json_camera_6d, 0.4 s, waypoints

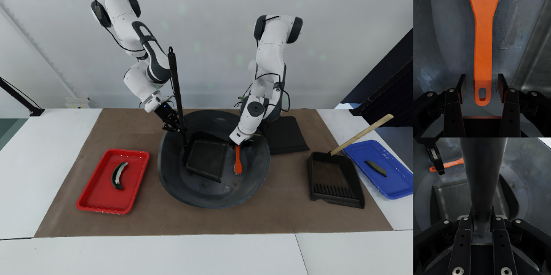R -114 -33 750, 64 70 32, -49 70 -52, 21. L 186 60 913, -5 52 85, -100 -8 -1, 48. Camera 803, 3 -58 -81
{"right": {"position": [-0.114, -0.033, 0.750], "rotation": [0.586, -0.177, -0.791, -0.494, 0.696, -0.522], "gripper": 0.021}, "left": {"position": [0.186, 0.060, 0.913], "rotation": [-0.066, 0.850, -0.522, -0.997, -0.082, -0.009], "gripper": 0.048}}

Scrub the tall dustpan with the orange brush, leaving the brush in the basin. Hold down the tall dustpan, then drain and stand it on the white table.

{"right": {"position": [-0.115, -0.032, 0.753], "rotation": [0.589, -0.174, -0.789, -0.492, 0.698, -0.521], "gripper": 0.000}, "left": {"position": [0.188, 0.059, 0.906], "rotation": [-0.062, 0.850, -0.524, -0.997, -0.079, -0.010], "gripper": 0.048}}
